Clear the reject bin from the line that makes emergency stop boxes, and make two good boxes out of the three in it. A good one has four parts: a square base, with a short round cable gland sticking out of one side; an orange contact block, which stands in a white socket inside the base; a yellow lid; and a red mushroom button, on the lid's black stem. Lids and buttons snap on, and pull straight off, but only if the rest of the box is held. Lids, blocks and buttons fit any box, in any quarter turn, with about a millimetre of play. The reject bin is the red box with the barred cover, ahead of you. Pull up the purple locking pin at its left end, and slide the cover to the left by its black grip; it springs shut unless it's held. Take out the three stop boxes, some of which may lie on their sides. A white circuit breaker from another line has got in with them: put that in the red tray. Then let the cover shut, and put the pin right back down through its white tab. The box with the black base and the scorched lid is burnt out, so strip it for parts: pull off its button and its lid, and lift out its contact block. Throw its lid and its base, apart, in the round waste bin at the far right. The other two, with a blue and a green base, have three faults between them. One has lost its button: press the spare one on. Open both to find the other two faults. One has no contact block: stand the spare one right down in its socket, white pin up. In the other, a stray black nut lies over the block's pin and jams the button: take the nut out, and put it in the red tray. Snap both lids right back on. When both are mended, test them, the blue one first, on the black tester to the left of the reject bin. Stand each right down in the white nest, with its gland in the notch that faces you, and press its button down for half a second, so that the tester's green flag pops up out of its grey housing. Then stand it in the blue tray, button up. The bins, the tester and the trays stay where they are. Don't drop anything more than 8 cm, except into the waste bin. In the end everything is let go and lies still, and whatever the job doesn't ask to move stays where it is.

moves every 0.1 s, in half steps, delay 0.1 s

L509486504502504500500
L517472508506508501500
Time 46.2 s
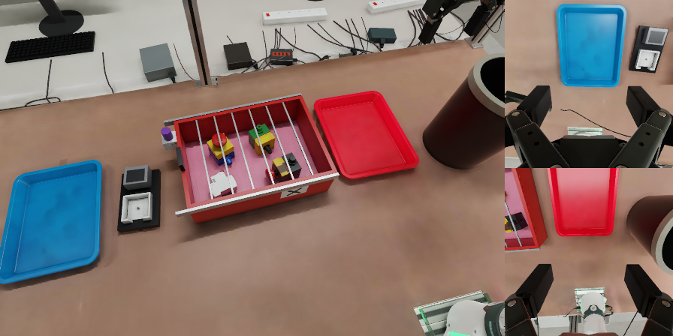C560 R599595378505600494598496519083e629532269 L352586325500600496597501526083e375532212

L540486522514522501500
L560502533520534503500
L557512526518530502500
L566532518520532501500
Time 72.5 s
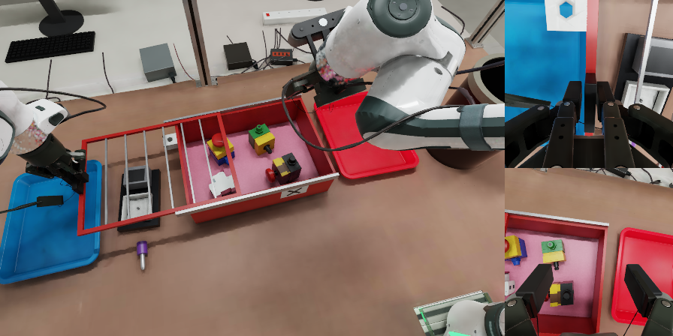C560 R532630379488584552593492535083e620533267 L382667333500600500596500528017e383540229

R434542502517494506500 L445490474
R427546503517494508500 L439490473
R423546510518492509500 L435490472
R429538513517494508500 L445490474
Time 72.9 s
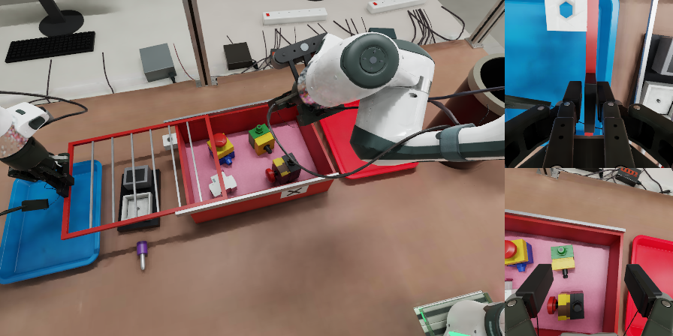C560 R523638378484579559592491538083e616535272 L372667331500600500596500528017e381539228

R431540514515494508500 L447490475
R435538515513494507500 L452490476
R438532516513494507500 L458490477
R445528515513496507500 L462490478
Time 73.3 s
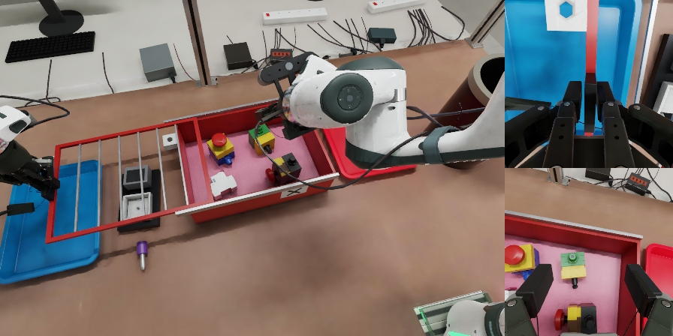C560 R515644378480574564591490540083e612539277 L364667329500600500596500528017e379538226

R455520514511496505500 L472490481
R466518512507498504500 L475490484
R476514513505498503500 L477490484
R483514512 L479490485
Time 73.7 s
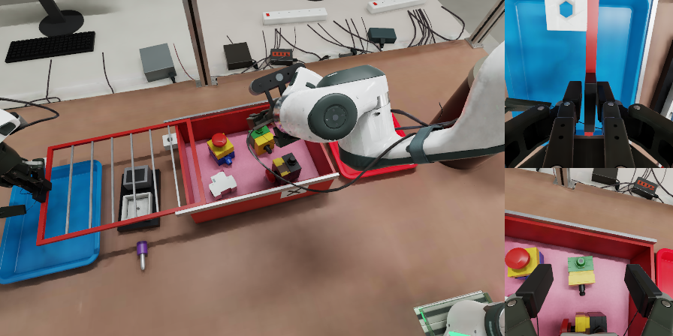C560 R510649378478572566591490541083e608541281 L359667327500600500596500528017e378538226

R487514511 L479490485
R485514509 L479490485
R485516509 L477490484
R484512508 L483490486
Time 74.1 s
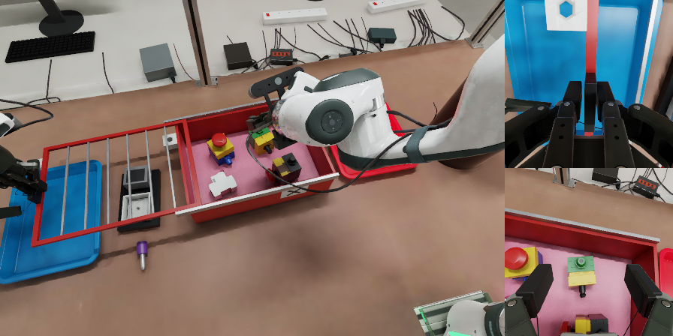C560 R510651379478571567591490541083e607542282 L357667327500600500596500528017e377538226

R485506509 L487490486
R485502509 L493490488
R485498509 L497490489
R486496507 L499490489
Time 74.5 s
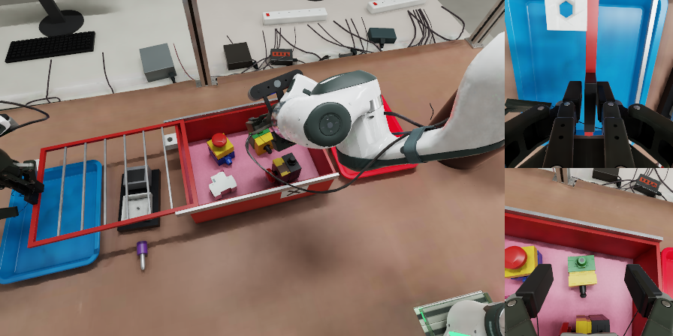C560 R510653379478571566591490540083e607543283 L355667326500600500596500528017e377537225

R486496507 L499490489
R488498505 L498490491
R493500504 L499490494
R495502503 L501492496
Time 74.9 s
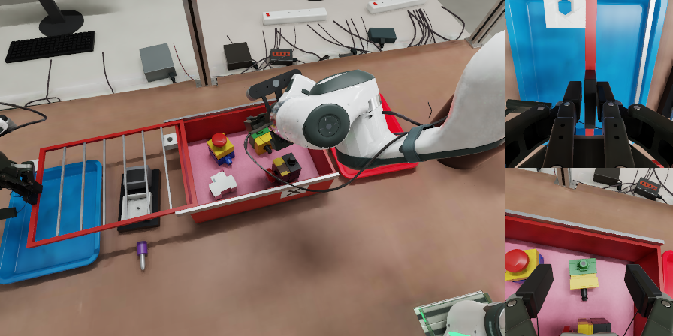C560 R509652380477570567591491541083e606543283 L355667325501600500596499527017e376537224

L502496500
hold
hold
hold
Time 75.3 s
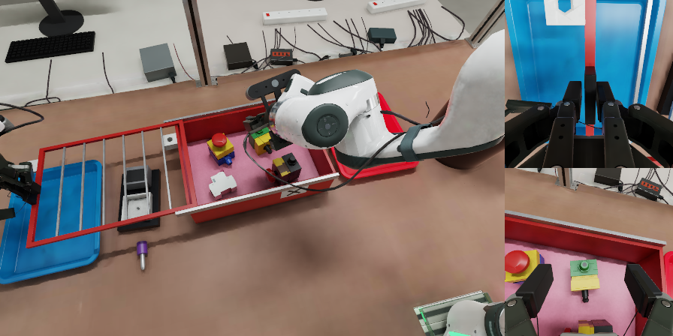C560 R508653380477570567591491541083e605544284 L355666325501600500597499526017e376536223

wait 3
R502514499
R502528500
R504552501
R504572501
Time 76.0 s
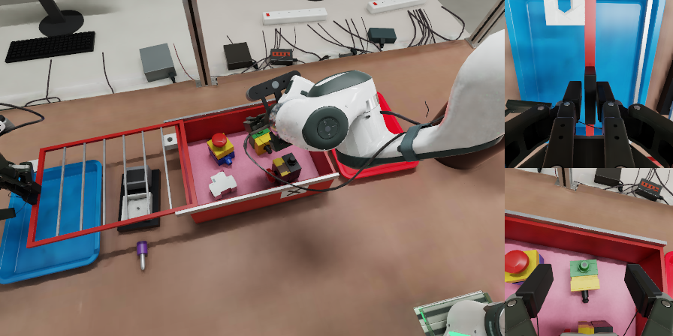C560 R508654380476570568591491541083e605545284 L355666325501600500597499526017e376536223

R501584502
R497586505
R494576507 L497502503
R492564508 L497502503
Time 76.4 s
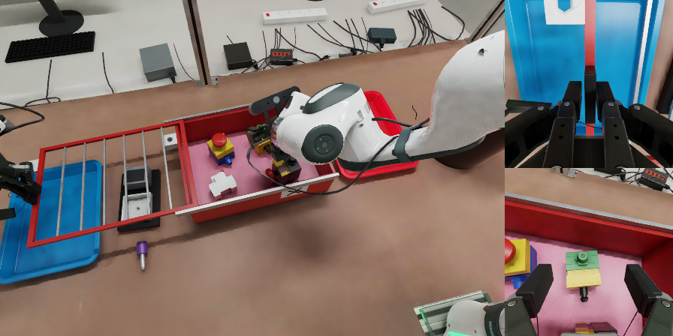C560 R510666380477570568591490541083e602548288 L355666324501600500597499526017e376536223

R492538506 L497502503
R492518506 L497502503
R493502504 L497502503
R495494503 L497502503
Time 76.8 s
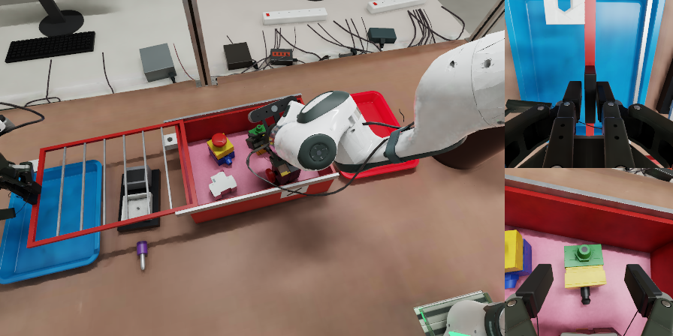C560 R509673380477570567591491541083e599552291 L355666324501600500597499526017e376536223

R498494501 L497502503
L497502503
R500508500 L497502503
R500518498 L497502503
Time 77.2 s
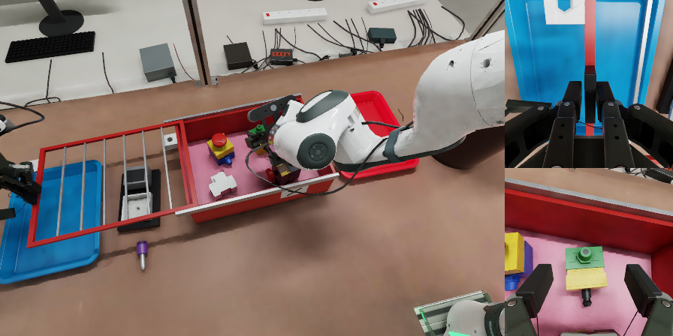C560 R509673381477570567591491541083e599552291 L355666324501600500597499526017e376537223

R500530498 L497502503
R500540500 L497502503
R500546500
R499546504
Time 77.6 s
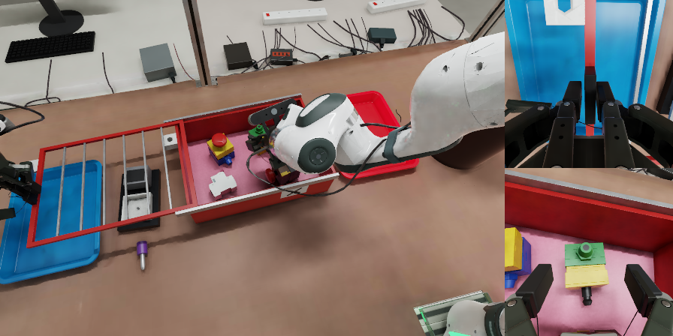C560 R509676380476570567591491541083e598553292 L355666325501600500597499526017e376537224

R497546503
R497544505
R497542505
R497540505
